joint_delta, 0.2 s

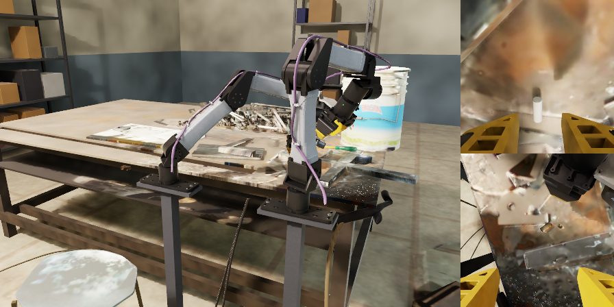R joints -23 84 73 -83 -30 -96, 242 -233 172, 14 48 -87, 95 -31 -2, 62. L joints -45 140 125 -74 0 1, 340 -115 34, 0 -1 -100, -72 -70 0, 30. Camera -888 -466 454, 85 44 -30, 46 -89 0

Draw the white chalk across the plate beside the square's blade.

R500500500500500500501 L501519487525497496499
